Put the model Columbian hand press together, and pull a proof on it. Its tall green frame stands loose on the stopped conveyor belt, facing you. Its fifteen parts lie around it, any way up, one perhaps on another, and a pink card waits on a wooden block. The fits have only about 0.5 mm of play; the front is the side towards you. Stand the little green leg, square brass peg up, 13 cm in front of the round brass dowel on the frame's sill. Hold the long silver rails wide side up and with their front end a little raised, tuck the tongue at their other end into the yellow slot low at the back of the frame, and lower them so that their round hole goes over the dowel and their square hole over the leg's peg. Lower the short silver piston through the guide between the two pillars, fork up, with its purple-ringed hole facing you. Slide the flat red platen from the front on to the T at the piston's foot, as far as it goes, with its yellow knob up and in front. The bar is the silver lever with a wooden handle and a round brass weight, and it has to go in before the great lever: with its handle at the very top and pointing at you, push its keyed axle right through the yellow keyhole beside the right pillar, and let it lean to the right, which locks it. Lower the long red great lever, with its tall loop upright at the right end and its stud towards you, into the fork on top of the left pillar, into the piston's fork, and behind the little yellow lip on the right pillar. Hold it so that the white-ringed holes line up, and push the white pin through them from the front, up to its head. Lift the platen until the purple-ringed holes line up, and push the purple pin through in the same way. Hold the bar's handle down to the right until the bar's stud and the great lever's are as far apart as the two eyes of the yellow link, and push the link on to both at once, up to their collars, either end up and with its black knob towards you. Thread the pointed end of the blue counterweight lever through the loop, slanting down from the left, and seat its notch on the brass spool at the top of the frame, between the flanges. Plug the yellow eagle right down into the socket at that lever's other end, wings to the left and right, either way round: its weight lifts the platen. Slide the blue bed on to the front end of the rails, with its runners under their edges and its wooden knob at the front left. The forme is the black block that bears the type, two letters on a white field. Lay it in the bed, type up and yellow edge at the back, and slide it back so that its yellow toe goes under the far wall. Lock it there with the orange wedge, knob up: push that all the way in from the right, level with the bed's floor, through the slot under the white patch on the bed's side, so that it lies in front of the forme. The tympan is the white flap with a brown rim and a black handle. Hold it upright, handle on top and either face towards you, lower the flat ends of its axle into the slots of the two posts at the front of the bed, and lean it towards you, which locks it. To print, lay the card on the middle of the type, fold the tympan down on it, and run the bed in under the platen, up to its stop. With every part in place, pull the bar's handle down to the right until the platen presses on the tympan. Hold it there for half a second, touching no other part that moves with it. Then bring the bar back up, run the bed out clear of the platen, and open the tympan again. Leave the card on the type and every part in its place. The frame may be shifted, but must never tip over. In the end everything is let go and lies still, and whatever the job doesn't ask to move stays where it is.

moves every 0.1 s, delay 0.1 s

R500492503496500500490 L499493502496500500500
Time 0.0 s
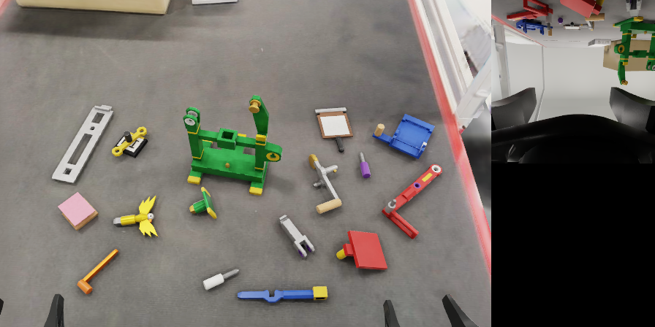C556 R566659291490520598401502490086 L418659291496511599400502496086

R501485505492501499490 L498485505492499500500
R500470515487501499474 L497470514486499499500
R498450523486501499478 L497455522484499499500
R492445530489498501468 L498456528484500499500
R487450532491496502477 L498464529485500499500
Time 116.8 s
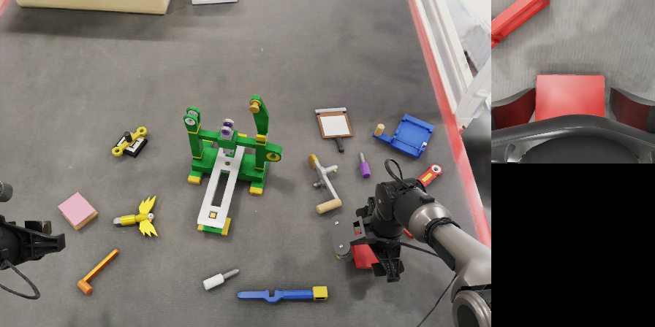C556 R565697325514599500512498401085 L418645314497575566400500496046

R502505504
R502504504
R502504504
R502503503
R502502502
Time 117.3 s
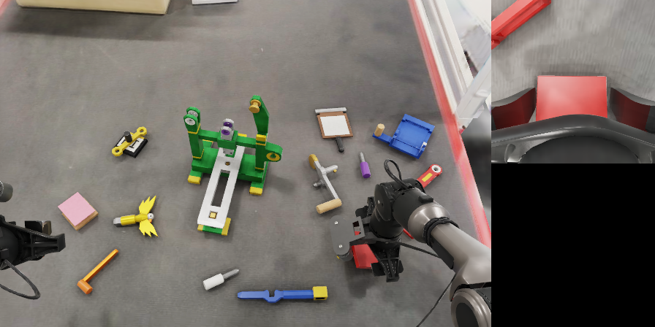C556 R565698325514599501511499401085 L418645314497575566400500496046

R501501501
hold
hold
hold
R500500500500500500460
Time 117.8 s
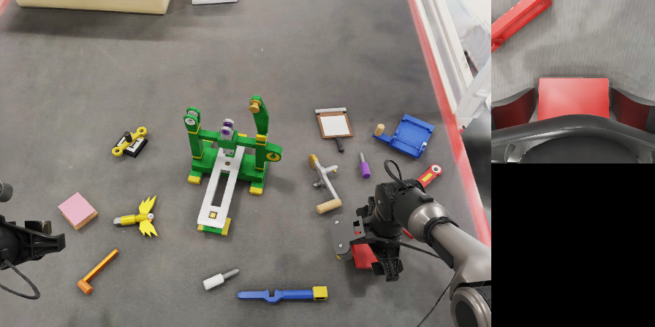C556 R565698326514599501511499401085 L418645314497575566400500496046

R500500500500500500460
R500500500500500500460
R500500500500500500460
R500500500500500500460
hold
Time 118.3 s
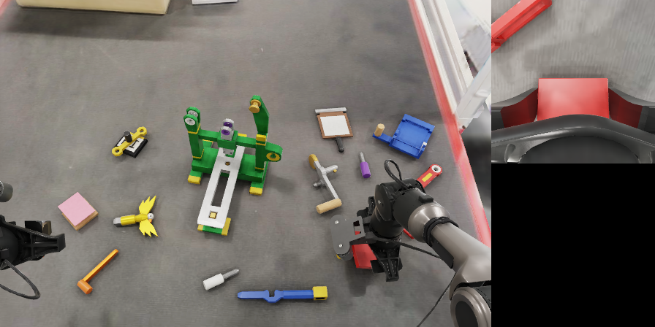C556 R565698326514599501510499401076 L418645314497575566400500496046

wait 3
R499489502501500501490 L502499506503499499500
R498478504502500501490 L504498513506497497500
R490469505504500503490 L510497523512494493500
R481461507507499504490 L515497531516492490500
R471467508509499507490 L520496533517493486500
R464477508511500508490 L524495532518495484500
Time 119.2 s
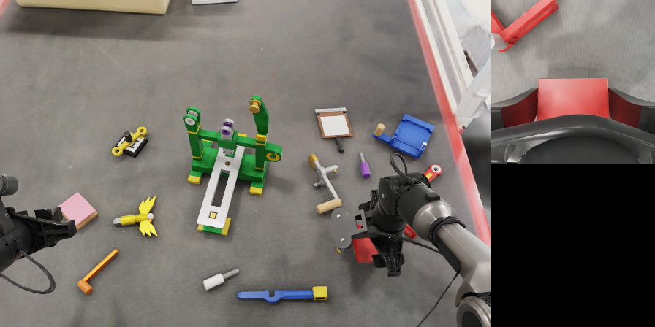C556 R563691327512599505511504401076 L422645322499565576401512488046

R461483508512501510490 L530493528518498482495
R461486509513502510490 L534492525517500481494
R460485509513502511490 L538491520516502480495
R460483509513502512490 L541491516515504480500
R459482509513503512490 L543491511513506479500
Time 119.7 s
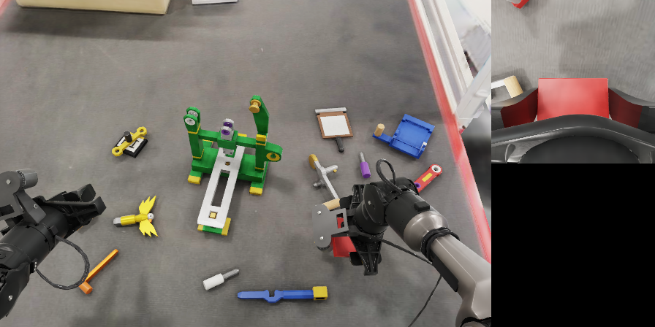C556 R551688328504599516508515402076 L434646330511550586408538490040

R459481509513503513490 L544491507511507478500
R459480508513503513490 L545490503510509478500
R460478508513503514490 L545490499508509476500
R461477508513503514490 L545490495506511476500
R461476509514503514490 L546491491505513477500
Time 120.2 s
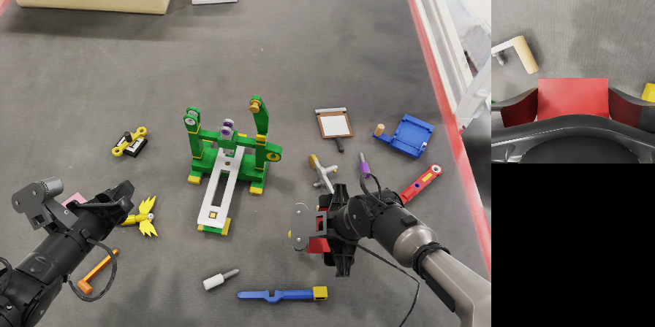C556 R536685329491595528502529404076 L452647332532535588426567501040

R463477511514504514490 L545491487504514478495
R466477513515504514490 L544492484502514478495
R467477514515504514490 L542493481500514478500
R468476515516504514490 L541494479499514479500
R464478519519505517490 L540495477497514480500
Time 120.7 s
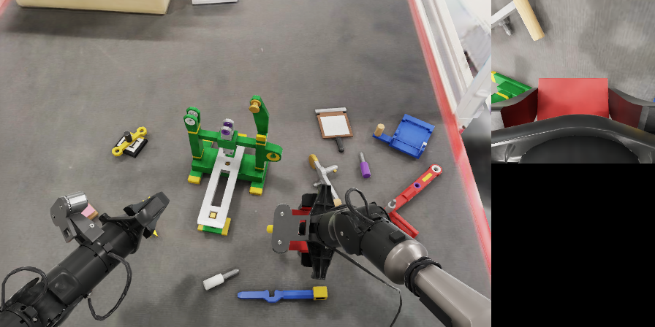C556 R527683330483591539496538408076 L467648326552525581446584509035

R460480523522506519490 L538495476496514480500
R463477522521506518490 L535496475494514481500
R468475519519505517490 L532496475493514481500
R473474517518504516490 L521494482496510486500
R475473517518503515490 L512492490499505491500
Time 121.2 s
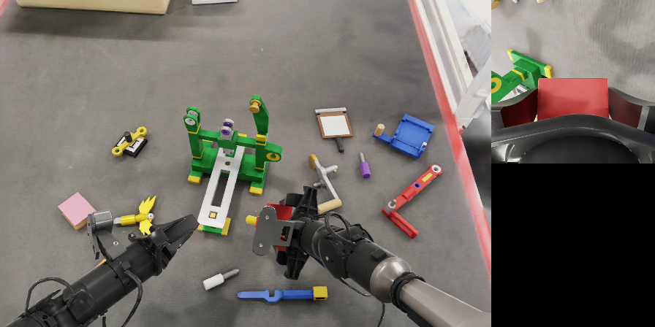C556 R517681334473579555484552416076 L480650317570519569468595506035

R471468515520504519490 L506490496502502495500
R467462513523504522490 L504490498502501497500
R466457510524504525490 L502490499502501497500
R467453506525503527490 L502490499502500497500
R470451501523503527490 L501490499502500497500
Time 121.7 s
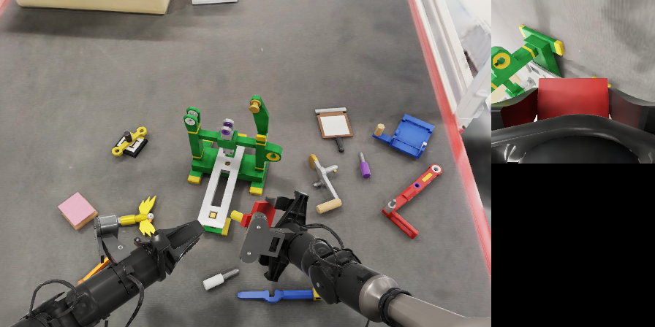C556 R508678334462562569471563428076 L482650315573518566472596505035

R473451497522502527490 L501492499502500498500
R477454493520501525490 L500493500
R481457492517500524490 L500495500
R485460493515500521490 L500497500
R488462499513500517490 L500498500
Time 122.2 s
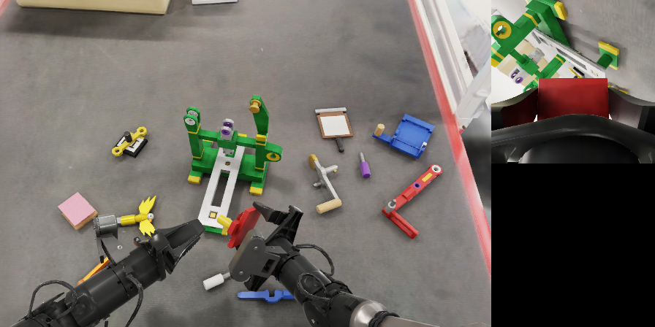C556 R501673329452542577456565437076 L482648315573516566474596506035

R488462500513500515490
R489463500513500514490
R489463498513499514490
R490463498512499515490
R491463499512500515490
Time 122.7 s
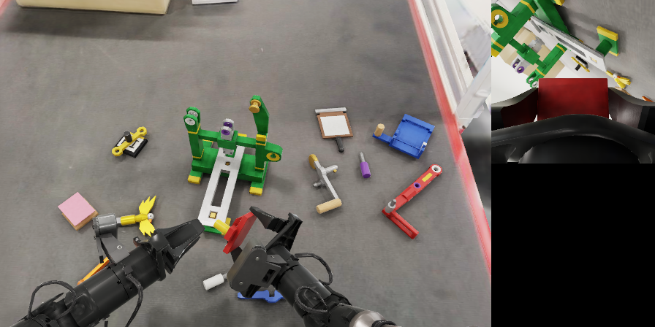C556 R499671326448535578452564440076 L482648315573515567474596507035

R490462498512499515490
R490463499512499513490
R491465502511500512490
R492466503511500511490
R493467504510500511490
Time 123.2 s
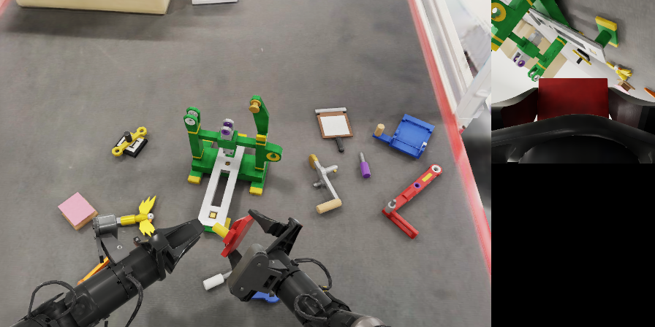C556 R498669324446531578449562440076 L482648315573515567474596507035

R494467505510500510490
R494467505510500510490
R494470504510500509490
R495473504509500508490
R496479503507500506490
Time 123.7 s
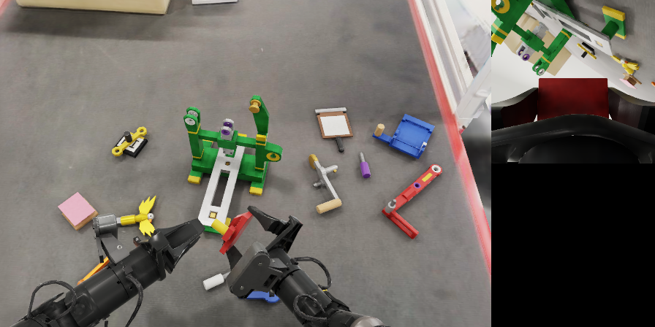C556 R497666325445525580446562443076 L482648315573515567474596507035

R498487502504500503490
R499493500
R499497500
R500498500
R500498500
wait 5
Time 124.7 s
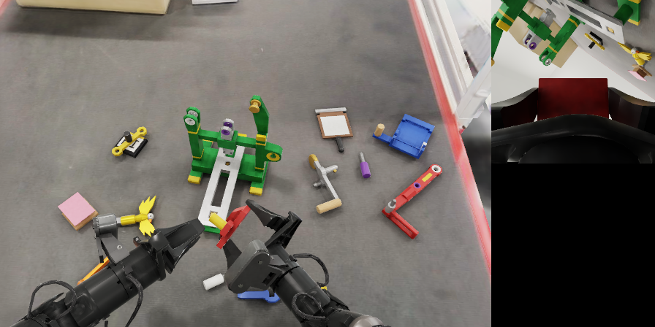C556 R496662326444519581444563446076 L482648315573515567474596507035

hold
L504500505
L508500510501501499500
L507502509
L508504509
L508505508
L508504508
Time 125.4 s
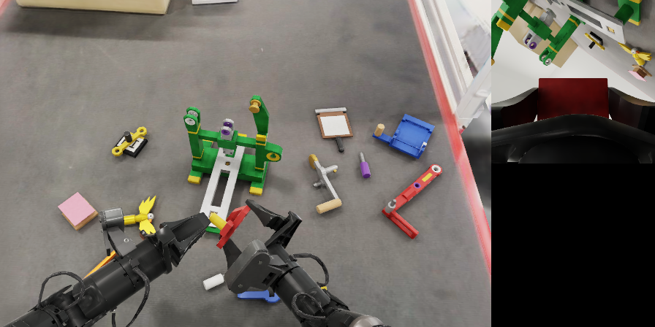C556 R496662326444519581444563446076 L485648318574514566475596508035

L507504508
L507503507500500499500
L507503506
L507503506
L506502504
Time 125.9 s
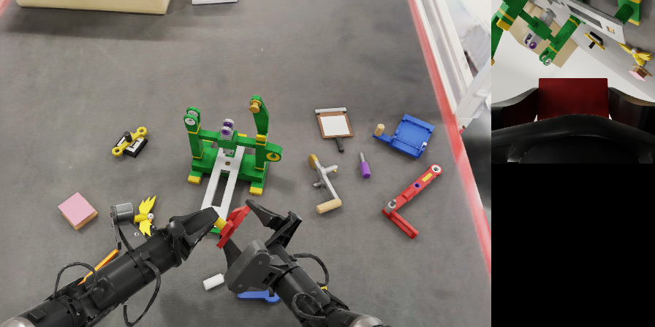C556 R496662326444519581444563446076 L488649321574513566475597508035

L504502502
L502501500
hold
hold
L501500500500500500465
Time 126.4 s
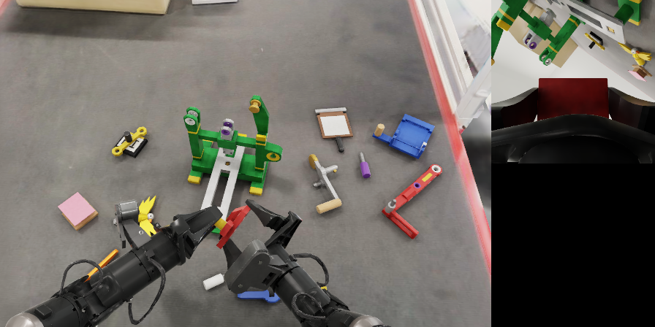C556 R496662326444519581444563446076 L489649321574513566475597508035

L501501500500500500465
L500501500500500500481
L500500500500500500486
L500500500500500500486
L500500500500500500486
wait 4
R500500500500500500514
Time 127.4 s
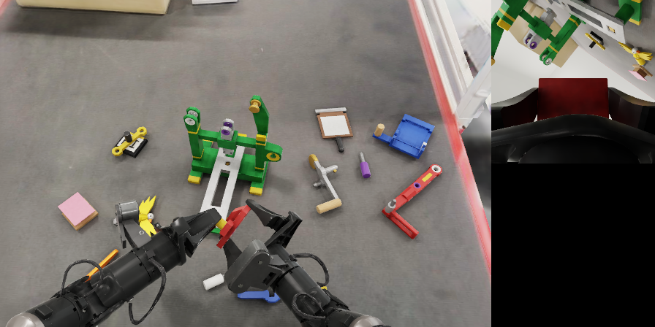C556 R496661326444519581444563446076 L489649321574513566475597508014

R500500500500500500511
R500500500500500500510
hold
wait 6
R505499494500500501500 L500498503503500502490
R510496488501500501500 L500496507507501504490
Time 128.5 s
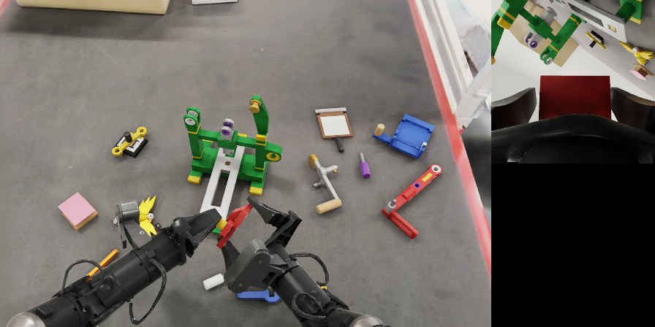C556 R496661326444519581444563446085 L489650321574514566475597508014

R517499481499501500500 L500499512511502509490
R522504477497501498500 L501502516515503513490
R524502493492504500500 L501504517516504516490
R525498510488507502500 L501505518517504517490
R529498524483510504500 L500505518517504516490
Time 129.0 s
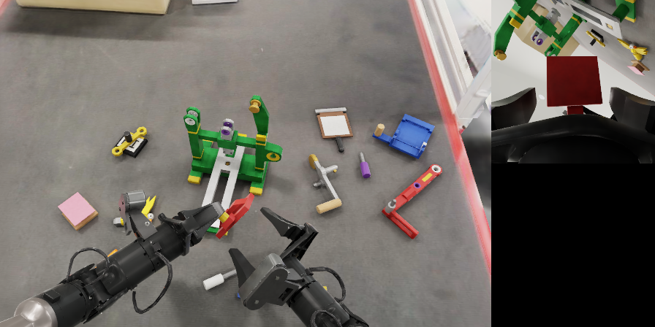C556 R503658320445521581442560446085 L490651327575514565460588526014

R533497530480512505500 L500506518517505516490
R523500521485508504500 L499503512512503511490
R524501517485508503500 L499503511512503511490
R529501518483510504500 L498504513514503512490
R525501515486508503500 L497502512511503509490
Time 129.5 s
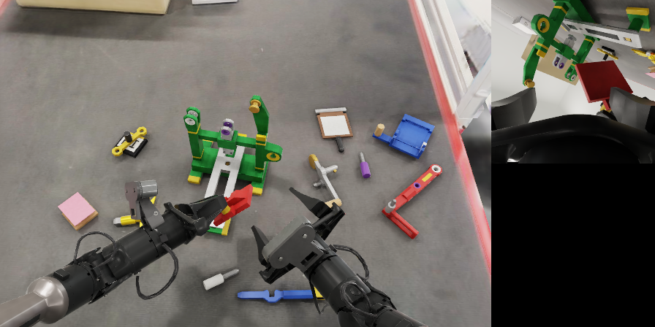C556 R514655328454532583431546444085 L491654331576516563449575542014

R529500513486510503500 L497503512512503510490
R534500512484511503500 L497504513513503511490
R529501509486510503500 L497502511511503509490
R533501507485511504500 L496503512512503510490
R537501505484512504500 L495504513513503511490
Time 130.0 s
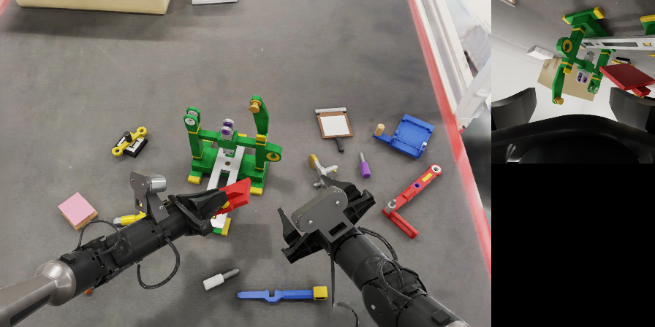C556 R526652333464544582420532448085 L490658336577518561442558557014

R533502504485511503500 L496503512511502510490
R535502501485512503500 L495504512512503510490
R538502498484513503500 L494505513513503511490
R534503497486512503500 L494504512511503509490
R536503494486513503500 L494504512512503510490
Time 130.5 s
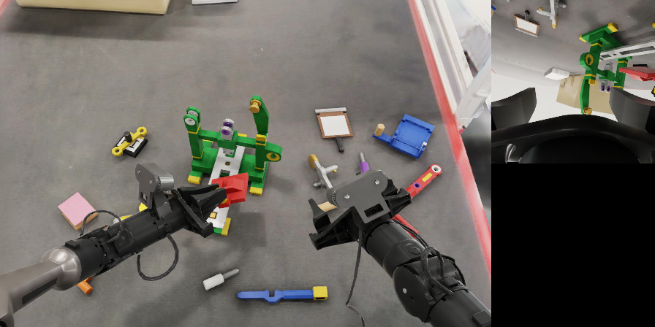C556 R539648333473554580412520457085 L490662340578520559439541568014

R539504491485514503500 L494505513513504511490
R535505491485513503500 L494504511512503509490
R535505487485514503500 L493506511511504509490
R537505484485515504500 L493508512512504510490
R534506484486514503500 L494507512511504509490
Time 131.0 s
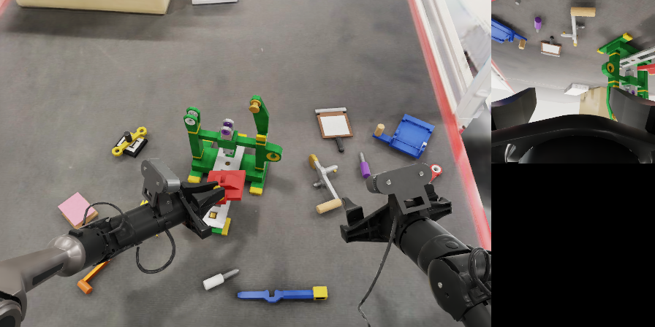C556 R553645329484563576405510472085 L489667344580522556440522577015

R533507481486514503500 L494509511511504509490
R531507480487514503500 L494509511510504509490
R529508480487513503500 L493509510510503509490
R522509485489510503500 L494504508508502506490
R517511486489508503500 L495498506505500503490
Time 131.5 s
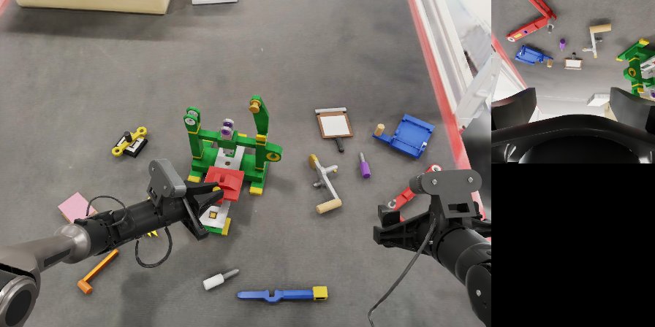C556 R565642322495570571401504488085 L488674348581526552445504584015

R514512487489508503500 L496493504503499500490
R512513487489507503500 L496491504
R510513488490507503500 L495492504
R509513490490506502500 L495492503
R509513491490505502500 L496493503
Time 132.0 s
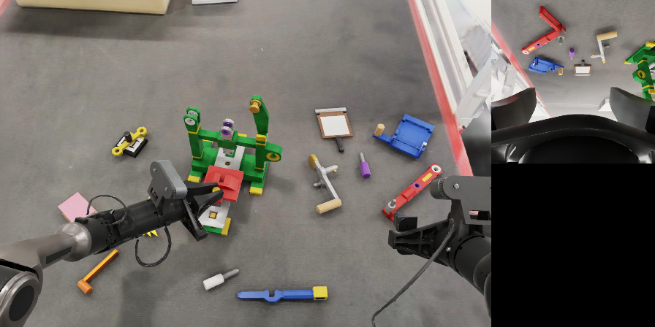C556 R570642317498574568400501497085 L487674348581526552446501584015

R509513492491505502500 L498493502
R509513491491505502500 L499494501
R506514492491504502500 L499496501
R504514494491503502500 L499498501
R503514497492502501500
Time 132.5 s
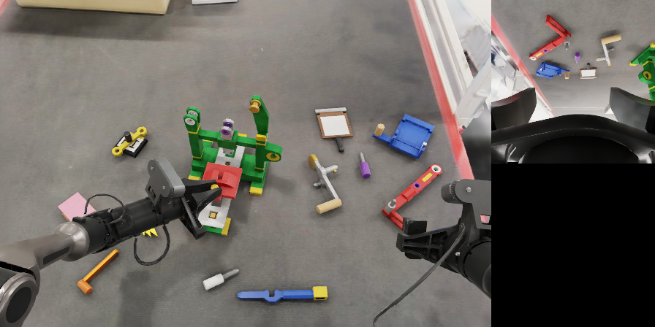C556 R573642314501575566400499502085 L487673349581525553445501584015

R502513498492502501500
R502513498493502501500
R502514498493501501500
R501513499493501501500
R501511500495501501500
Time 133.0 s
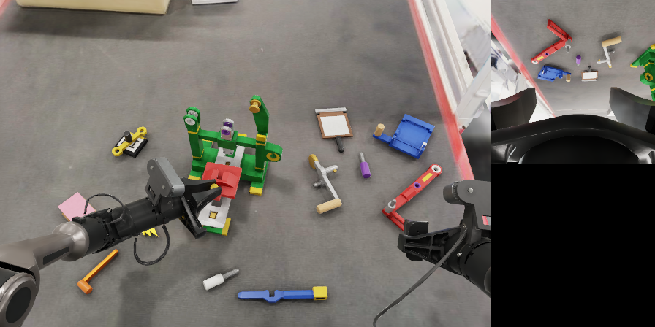C556 R573643313501577564400499503085 L487673349581525553445501584015

R500507500497500501500
R499503500
hold
hold
hold
